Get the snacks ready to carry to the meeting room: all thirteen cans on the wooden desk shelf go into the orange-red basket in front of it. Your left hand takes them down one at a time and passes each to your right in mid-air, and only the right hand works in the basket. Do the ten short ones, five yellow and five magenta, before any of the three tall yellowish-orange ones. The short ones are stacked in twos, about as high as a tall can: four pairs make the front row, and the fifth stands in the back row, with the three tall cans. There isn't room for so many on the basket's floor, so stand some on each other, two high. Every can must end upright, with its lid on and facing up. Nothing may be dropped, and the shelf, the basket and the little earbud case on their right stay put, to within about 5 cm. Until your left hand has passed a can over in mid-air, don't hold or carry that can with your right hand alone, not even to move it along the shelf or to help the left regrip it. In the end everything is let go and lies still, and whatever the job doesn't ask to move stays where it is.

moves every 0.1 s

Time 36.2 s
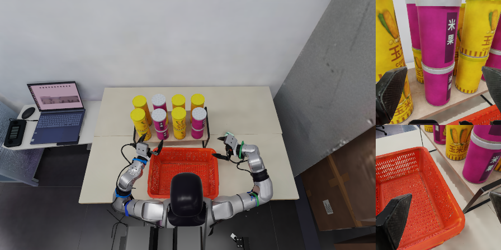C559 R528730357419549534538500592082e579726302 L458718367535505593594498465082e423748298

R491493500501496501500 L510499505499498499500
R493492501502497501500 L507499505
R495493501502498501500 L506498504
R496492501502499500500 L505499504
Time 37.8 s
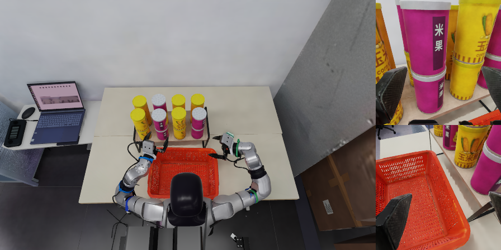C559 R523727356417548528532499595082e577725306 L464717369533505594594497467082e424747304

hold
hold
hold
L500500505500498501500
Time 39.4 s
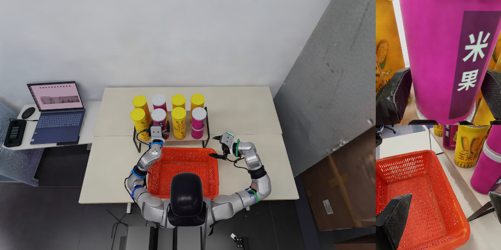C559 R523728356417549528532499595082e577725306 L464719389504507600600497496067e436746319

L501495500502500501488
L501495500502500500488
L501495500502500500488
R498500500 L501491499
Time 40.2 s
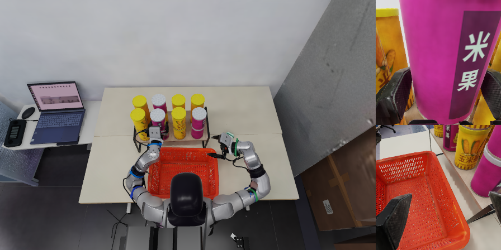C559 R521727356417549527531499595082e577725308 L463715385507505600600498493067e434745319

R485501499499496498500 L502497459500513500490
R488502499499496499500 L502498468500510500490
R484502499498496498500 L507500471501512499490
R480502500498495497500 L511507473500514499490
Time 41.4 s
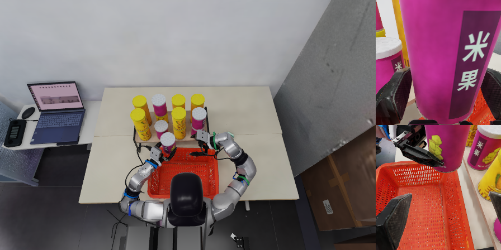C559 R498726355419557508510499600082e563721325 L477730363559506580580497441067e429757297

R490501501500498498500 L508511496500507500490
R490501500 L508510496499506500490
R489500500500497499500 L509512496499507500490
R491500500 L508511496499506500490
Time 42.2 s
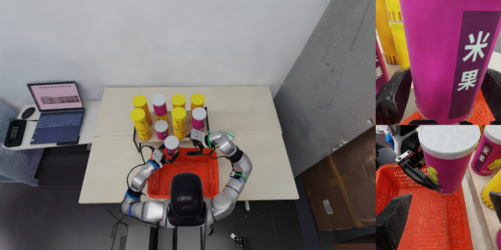C559 R493726355420560506506499600082e559719328 L481735361569506572573497431067e430759295

R494499500 L504506497500503500490e496498496
R496500499 L503504498
R497500499 L502502498
R497499499 L501502498
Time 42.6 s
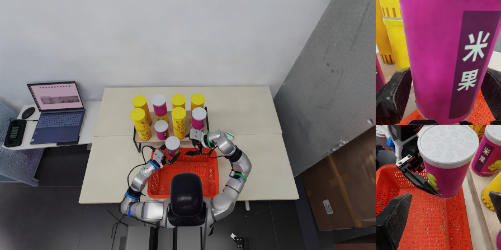C559 R492726355420560505506500600082e559719329 L482736361570506571571498430067e429759294

R498500499 L501501498
R498499499 L501501498
R498499499 L501501498
L501500498
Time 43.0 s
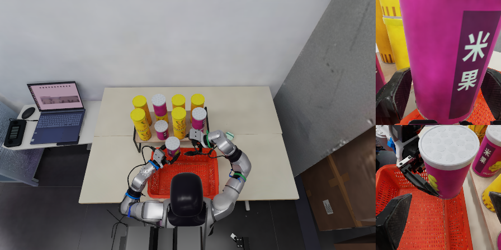C559 R492726355420560505505499600082e558719329 L482737361570506571571497430067e429759294

hold
hold
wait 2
R495501501
R490502501
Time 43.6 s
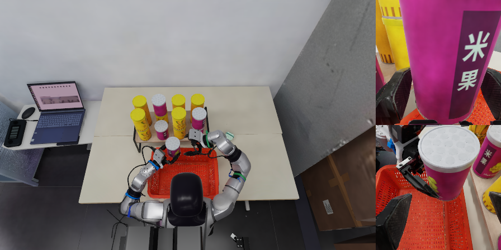C559 R491726355420560504504499600082e557719329 L482737361571506571571498429067e429759294

R479505502501500500500
R471507503
R469508503
R473507504501501499500
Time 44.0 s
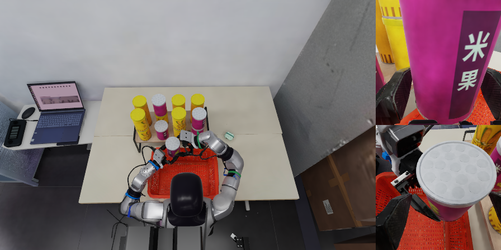C559 R481728355420560504503498600082e551720333 L482737361571506571571498429067e429759294

R482506504
R488504504
R495502503500501500472
R498501502500501500472
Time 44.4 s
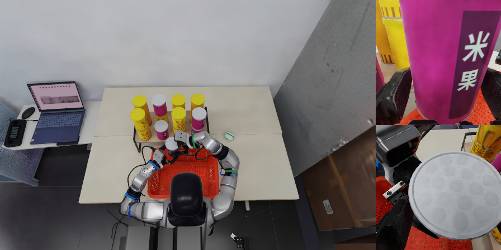C559 R476729356420560505504497600069e547721334 L482737361571506571571498429067e429759294

R500500501500501500483
R500500500500500500488
R500500500500500500488
R500500500500500500488
L499500500500500500516
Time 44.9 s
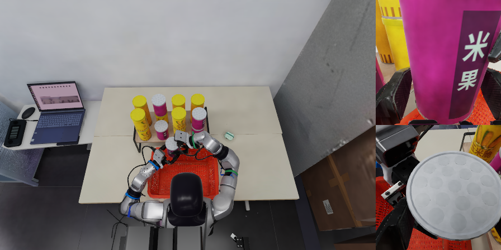C559 R476729356420560505504497600067e547721334 L482737361571506570571498429068e429759293

L499500500500500500516
L495501496500500500512
L491502492
L481501483
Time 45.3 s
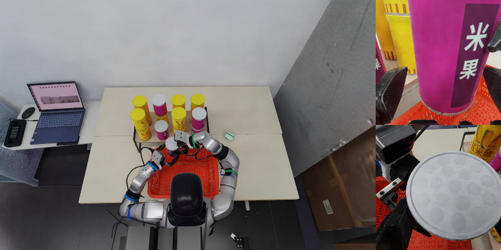C559 R477729356421560505504497600067e547721334 L479738359570507571571497430081e428758290

L474498477500499500500e487488462
L478496480e489488468
R501501494 L476495483501495501500
R503502488 L471498484500490501500
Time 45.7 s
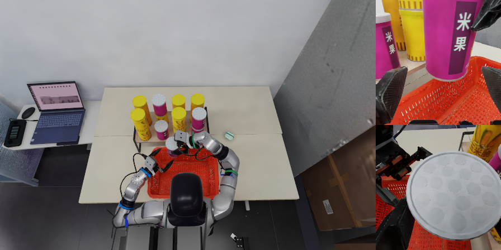C559 R477729356421560506505497600067e547722334 L470739352566509574575496434081e425755278

R504502485 L470501485499489502500
R506503478 L476498489500490502500
R508505472 L480499494499490502500
R510508463499499500490 L485502498498491502500
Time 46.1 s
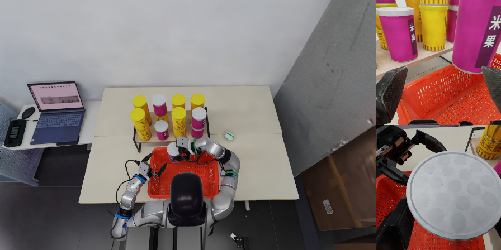C559 R479731348420560506505497600067e549725333 L462739348557512582582498443081e425752268

R509510459e509514495 L489503501497492501500e497491492
R507509467e511507495 L493504502498494501500e496491495
R505514467 L495504503498494501500
R501518465498498500490 L496504506498493500500
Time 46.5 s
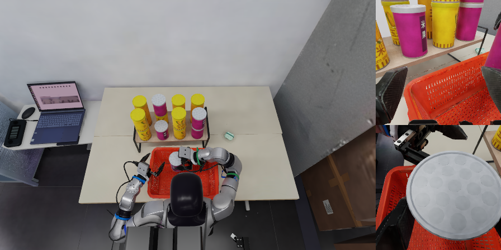C559 R481735338421561507506496600067e552729332 L460739349549514586587499450081e425750267

R501516469497498500490 L497505505497495500500
R498519471e518503490 L498507511496493501500
R495527472e516506489 L498508517495490501500
R494527475 L499509516495490501500
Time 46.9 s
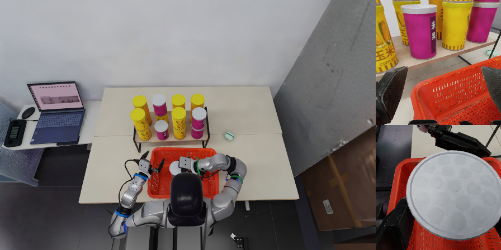C559 R481742328421561506505496600067e557732329 L459739354541515590591499459081e423750272

R489529477498497501490 L501512520493488501500e492496526
R487532484 L503513526493487501500e493496537
R487535486e494525495 L505513529492487501500
R488530492e494520495 L503516527492487500500
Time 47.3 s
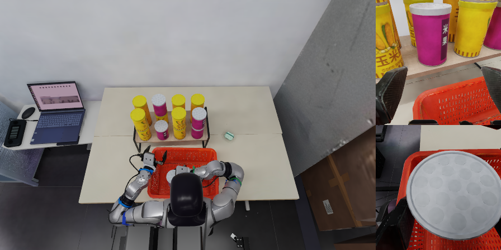C559 R477752322420560503503498600067e555740327 L461739363528518594596499472081e421750284

R489526496 L503517522492490501500
R490521497 L502516518493492501500
R493518499 L501514515494494501500
R494515498 L501511512495495501500
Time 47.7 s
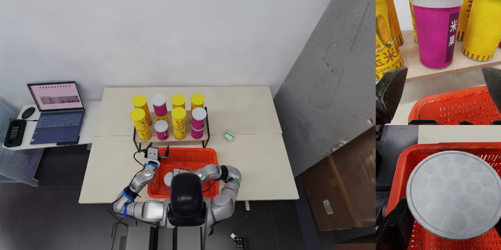C559 R474759322420560504503497600067e553745326 L462742369519524595598498481081e423751294

R495512498 L501508510496496501500
R495511498 L501506509497496501500
R496510498 L500505508498496501500
R496510497 L500505508498496501500
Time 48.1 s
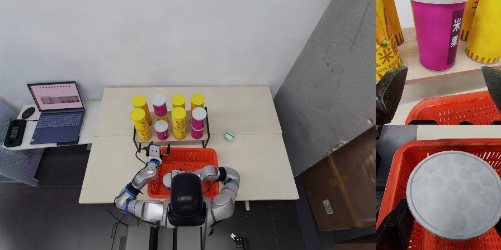C559 R472762322420560505503497600067e552747325 L463744372515526595599498485081e425752298

R496510497 L500504508498497501500
R497508496 L500503506
R498505497 L499503503
R500503497 L499502502
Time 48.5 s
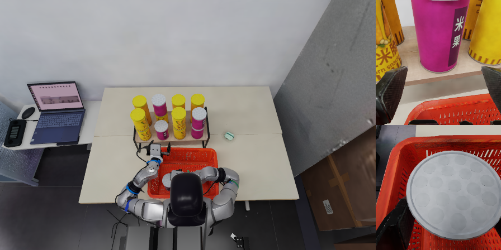C559 R471763322421560505504496600067e551749324 L463744373514527595599498487081e426752300

R500502496
R500502496
R500502496
R499501496
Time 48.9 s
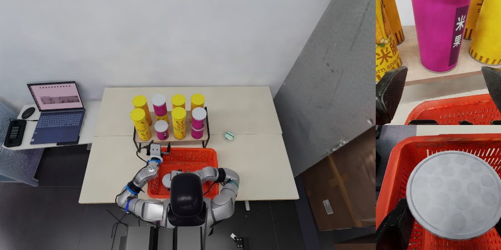C559 R471764322421561504504497600067e551749324 L463745373513528595599498487081e426752300

R499500497
hold
hold
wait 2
R498503500 L501500505500499500500
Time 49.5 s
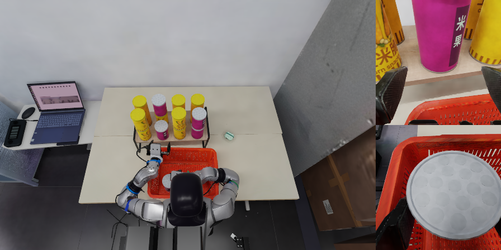C559 R471764321420560504503498600067e551749324 L463745374513528595599498487081e427752301

R495506500499499499490 L501500511500498500500
R489513501 L501500523500496500500
R485519503 L500501532500494501500
R486521504 L499503535500494501500
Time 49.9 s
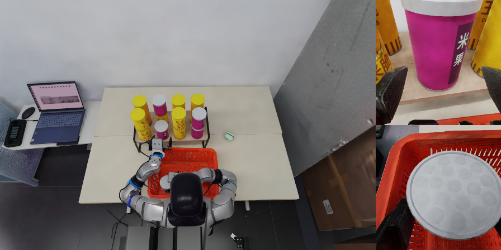C559 R467768320421561502502499600067e548751324 L465743382511527596599497490081e430753307

R490520504501501498490 L498505533499494502500
R494515503 L497504524500495501500
R495510502 L499501517500496501500
R498505502500501500514 L498499509501498501473
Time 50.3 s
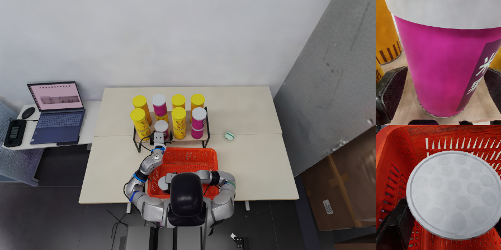C559 R465773321422562503503499600068e547753323 L464745390505529596600497495076e434752313

R499502501500501501510 L499497504501499501473
R500500501500500500507 L498498501501500501483
L499497501501500500489
L499497501501500500489
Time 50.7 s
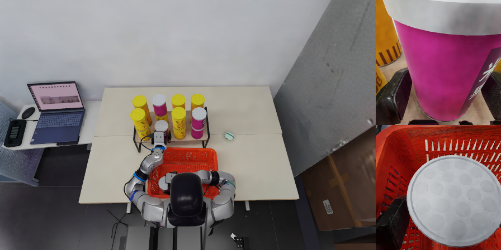C559 R465773321421561503503499600077e547754323 L464745390505529596600498495066e434752313

L499497501501499500489
R506497501 L499493499
R510493501 L499488498501500500490
R520484499 L500486488501505500490
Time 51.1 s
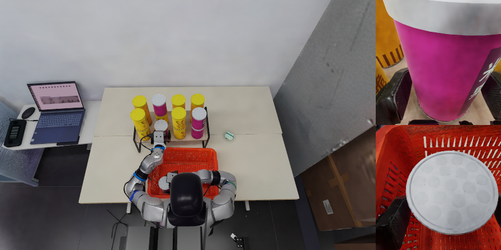C559 R467772322422562503503499600077e549752323 L463744390504528596600499496066e434751313

R527478498 L500486479501509499490
R522482497 L501491481501508499490
R519478501 L507493477501511499490
R520475506 L509495472501515499490
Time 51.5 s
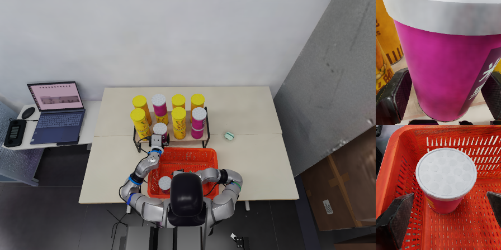C559 R475766323422562504503498600077e555748322 L463742383514528595599499486066e429750309

R519479508 L507496475501513499490
R514477512 L511494479501513498490
R512474518500500501500 L513494481501513498490
R515470527 L513496479501514499490
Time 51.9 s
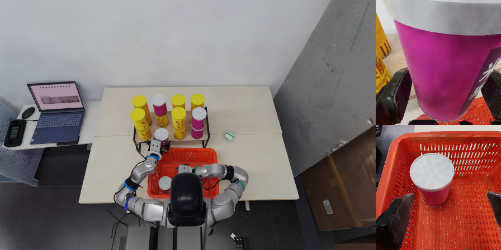C559 R481757327422562503502497600077e560741323 L467742375529529591595500470066e425749303

R510479519 L510496485501510499490
R509479521499501501504 L511495487501510498490
R510477524 L512497486500512499490
R513471533500503501500 L514499483500514499490
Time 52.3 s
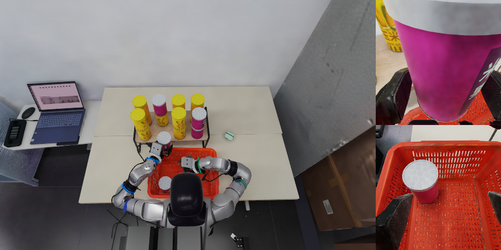C559 R484750334421562502501498600080e562734324 L471741371541529587591499457066e423748300

R510479525500503501500 L511498488500510499490
R510478525 L512498489501510499490
R511475527 L513499488500511499490
R513471532501503501500 L514499487500513499490
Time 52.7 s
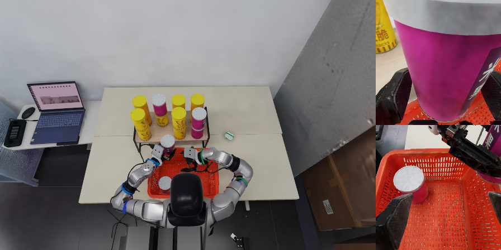C559 R487742342421561503502499600080e562728326 L476742366553529580584498445066e422747298

R510479525 L510498490501509499490
R509483522 L509499492501508499490
R508484519 L508499493501507500490
R508484519 L508499494500507500490
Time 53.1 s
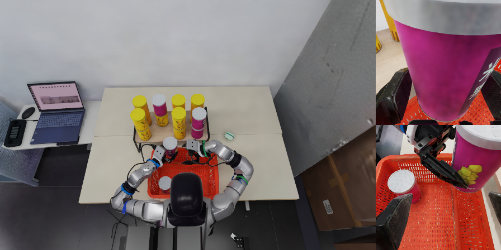C559 R489736348421561503503499600080e562724326 L479741364561528574577498437066e422747298

R507486517 L507500495500506500490
R506488514 L505501496500505500490
R506490512 L503501497500503500490
R505491511 L503500498500502499490
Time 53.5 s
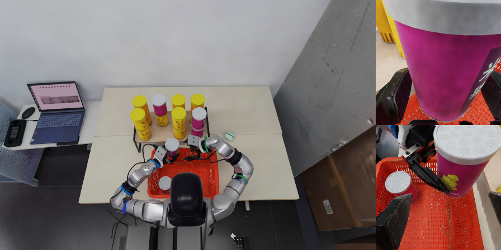C559 R491733352421561503503500600080e561721327 L481741362565529570574498432066e422746298

R504491510 L503500498500502499490
R504490510 L503499498500503499490
R504490509 L503499498500503499490
R503492508 L502499499
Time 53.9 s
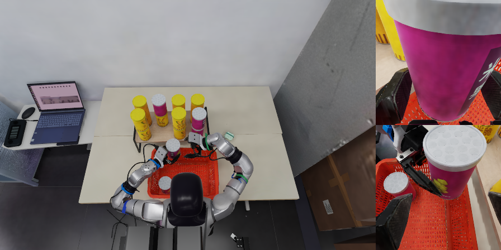C559 R492731354421561503504500600080e561720327 L483742361568529568571498430066e422746298

R502495506
R502496504
R501496503
R501496503
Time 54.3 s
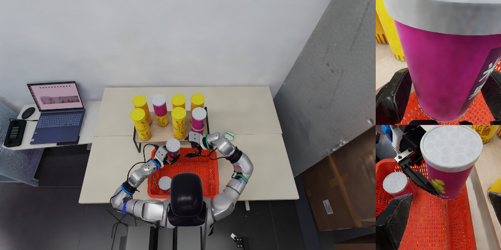C559 R492731355421561503504500600080e560719327 L483742361568529568571498430066e422746298

R501496503
R501496502
R501497501
R500498501
hold
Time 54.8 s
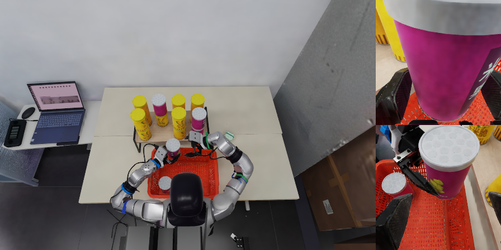C559 R492730355421561504505499600080e560719327 L483741361568528568571498430066e422746298

hold
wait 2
R495501500501500501500
R490502501
R478506501
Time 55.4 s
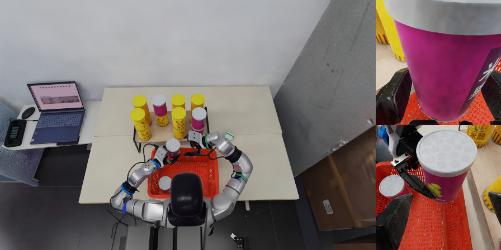C559 R491730356420560506505498600080e560719328 L483742361568528568571498430066e422746298

R470509501
R468511501
R472510503
R481509502
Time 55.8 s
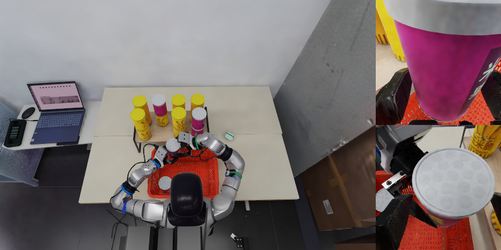C559 R479732356420559505504497600080e552721332 L483742361568528568571498430066e422746298

R487507502
R495505501500501498474
R497503500500500498474
R500502499500500499484
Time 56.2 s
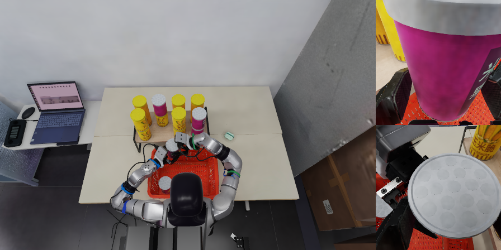C559 R477733356420560505504497600066e550721333 L482741361568528568571497430066e422746298

R500503500500500499488
R500503499500500499488
R500503500500500499488
R500503500 L500500499500500500517
R500502500 L499500499500500500517
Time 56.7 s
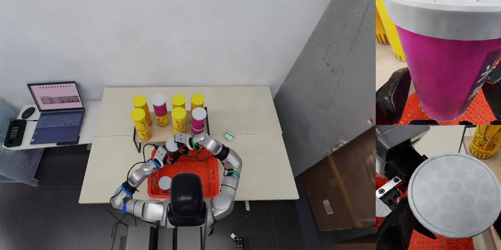C559 R477734356421561506505497600066e550721333 L482741361568528568571497430074e422746298

L496500495500500500513
L492501492
R504500499 L483499484
R508502498 L477496479
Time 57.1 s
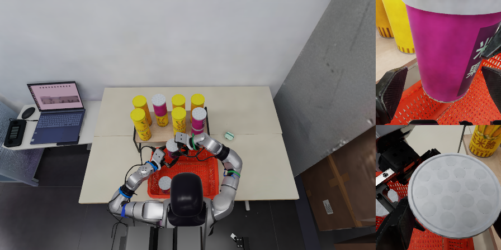C559 R478735357421561506505497600066e550722333 L478743358567530568572497431081e420745292

R512503497 L478489480503498499500
R512502495 L483480486506496498500
R520506493 L491475495507494497500
R527511490 L496474501506492496500
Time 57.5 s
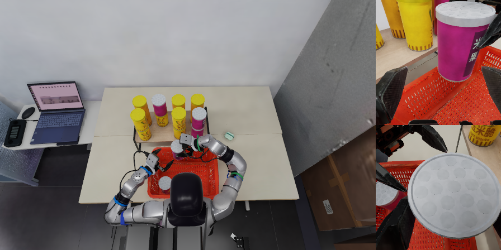C559 R484738356422562507507498600066e556724330 L472737353564524573576499435081e418743284

R527520488500498502490 L503472512505490494500
R520525486500497502490 L508472519505488494500
R510518489501497502490 L508483516502491495500e498488523
R500518493502497501490 L509490519500491496500e501489527
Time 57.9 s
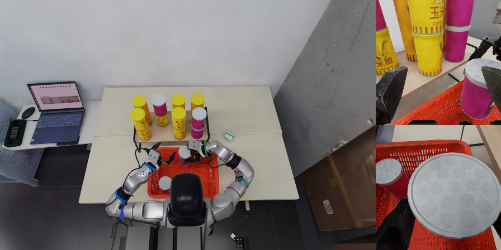C559 R491747352421561504505500600066e563730324 L475727358556514582583500444081e418741292

R491522494502497501490 L511488525500491496500
R489529494 L513484529501491496500
R491521496 L507498521497492497500
R489516497 L505503518497493499500
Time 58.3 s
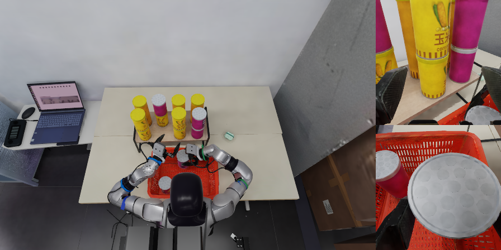C559 R488755351421561504504499600066e563735324 L479720365549507587587498451081e421739304

R487514498 L505501517498494500500
R486515497 L506496517500495500500
R488513498 L504499515499495500500
R491511499 L502500513500495500500
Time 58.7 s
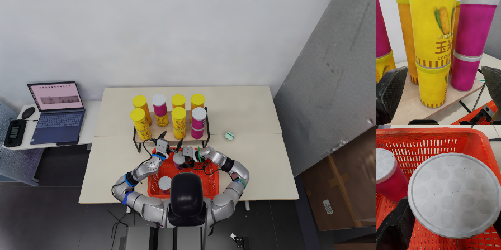C559 R484759350421561503503499600066e560738325 L482718370546507589589497454081e424739310

R493509499 L501499511501496500500
R494508499 L501499510501496501500
R494507499e495509500 L501497509501497501500
R494507499 L501497509501497501500
